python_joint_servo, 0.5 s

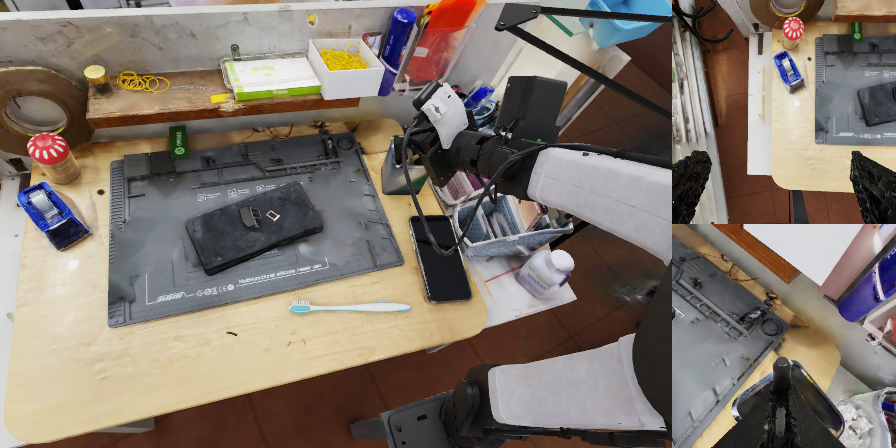R joints -20 88 47 -1 -35 -47, 402 -288 131, 77 31 -56, 53 -80 28, 8. L joints 12 76 100 -84 5 11, 274 285 327, 50 2 -87, -1 -100 -2, 94. Camera 53 2 565, 45 -25 -86, -27 -95 13
right.servo_j([-0.355, 1.535, 0.819, -0.023, -0.604, -0.815])
right.gripper.move(0.008)
left.servo_j([0.211, 1.327, 1.746, -1.466, 0.090, 0.191])
left.gripper.move(0.094)

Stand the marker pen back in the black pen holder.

right.servo_j([-0.360, 1.560, 0.791, -0.012, -0.613, -0.835])
right.gripper.move(0.000)
